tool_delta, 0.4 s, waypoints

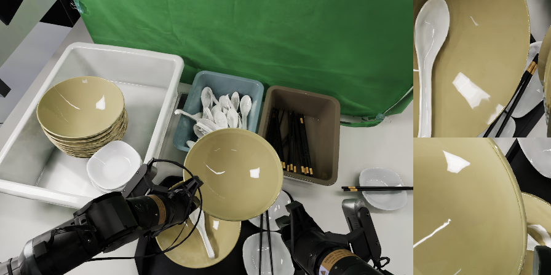R 140 496 83, -20 83 51, 35 55 -76, 27. L -33 551 146, 44 83 34, 64 -56 53, 3. Camera 774, -1 88 48, 100 1 0

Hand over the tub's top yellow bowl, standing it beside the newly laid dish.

R479497513503497502501 L500497506502501502497
